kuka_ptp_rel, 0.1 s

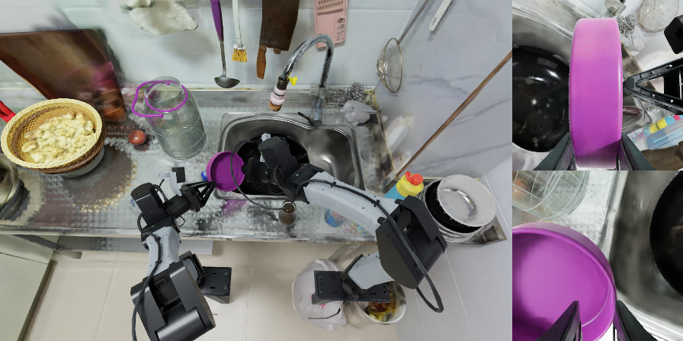R joints 43 88 57 -9 -7 41, 303 84 148, 47 61 -64, 25 -79 -57, 23. L joints 31 56 13 10 73 -12, 251 196 139, 71 -69 -16, -42 -59 68, 28. Camera -99 35 845, 49 3 -87, 4 -100 -1

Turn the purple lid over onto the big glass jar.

R: PTP_REL {A1 -0.09, A2 -0.44, A3 0.02, A4 -0.54, A5 -0.01, A6 -0.11}
R: GRIP(23.9)
L: PTP_REL {A1 -1.29, A2 -0.35, A3 4.23, A4 -2.43, A5 -3.14, A6 4.73}
L: GRIP(14.6)
